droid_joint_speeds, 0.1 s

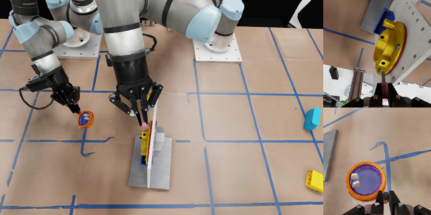R joints 65 -85 152 -181 -56 -8, 453 -275 86, 52 36 -77, -5 -89 -45, 11. L joints -120 -110 -81 -54 116 136, 620 -6 340, 54 18 -82, -33 94 -1, 10. Camera 850 11 814, -49 6 -87, 2 100 6

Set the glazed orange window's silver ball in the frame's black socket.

[0.10, 0.17, -0.14, -0.32, 0.15, 0.73, 1.00, 0.00, 0.00, 0.00, 0.00, 0.00, 0.00, 1.00]
